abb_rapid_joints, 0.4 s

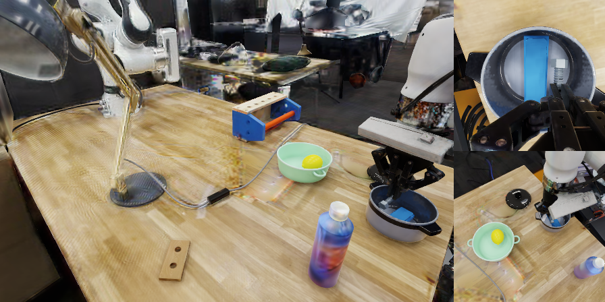R joints 11 8 -3 -164 0 171 101, 342 40 69, -2 -1 -100, 100 -10 -1, 8. Camera 217 588 428, 70 -52 -49, -61 -79 -2
MoveAbsJ [10.8,8.1,-3.4,-164.1,0.4,171.3,101.0], vmax, fine, tool0;
g_MoveTo 8.4;

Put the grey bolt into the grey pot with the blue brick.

MoveAbsJ [8.3,14.0,-0.8,-162.4,2.4,175.8,99.1], vmax, fine, tool0;
g_MoveTo 0.0;
